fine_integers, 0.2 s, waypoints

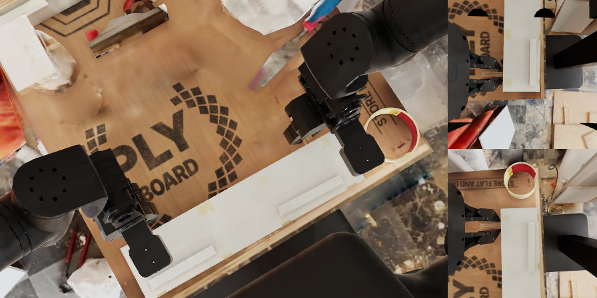R 269 -211 17, -3 0 -100, 3 100 0, 21. L 280 125 17, -8 0 -100, 3 100 0, 21. Camera 169 19 1006, 15 -9 -99, -51 -86 0
26876,-21075,1678,-534,-31063,31,2129,27972,12499,1688,-402,-30576,-30,2136

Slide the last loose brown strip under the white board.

26969,-21043,1579,-491,-31087,42,4463,27961,12510,1795,-413,-30571,-28,4353
